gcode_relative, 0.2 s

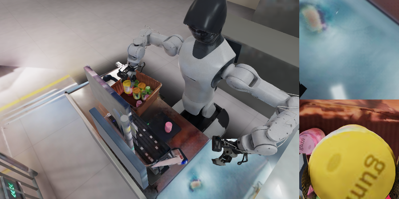R 373 -331 248, 48 8 -87, 19 -98 1, 71. L 369 372 252, 33 -47 -82, -82 -58 0, 91. Camera 838 386 1092, -44 -46 -77, -72 69 -1

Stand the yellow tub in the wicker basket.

T1 G91 G1 X0.3 Y-2.1 Z-8.4 A0.3 B0.1 C-0.7 S29.8
T2 G91 G1 X0.0 Y0.0 Z0.0 A0.0 B0.0 C0.0 S91.6
